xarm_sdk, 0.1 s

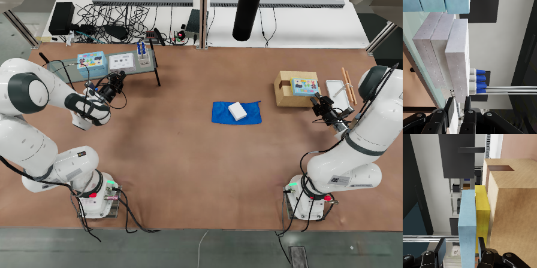R 469 -614 166, 90 44 1, 2 -1 -100, 49. L 549 429 224, 90 -44 0, 1 0 100, 20. Camera -204 25 1159, 40 -2 -91, 1 -100 2
right.set_servo_cartesian([468.9, -613.7, 166.4, -89.2, -0.9, -63.9])
right.set_gripper_position(471)
left.set_servo_cartesian([548.6, 429.1, 224.0, 90.2, 0.3, 64.2])
left.set_gripper_position(190)

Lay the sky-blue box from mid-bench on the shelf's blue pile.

right.set_servo_cartesian([483.3, -604.6, 162.8, -90.4, -0.2, -63.4])
right.set_gripper_position(477)
left.set_servo_cartesian([554.3, 429.1, 223.9, 90.2, 0.3, 64.1])
left.set_gripper_position(1)
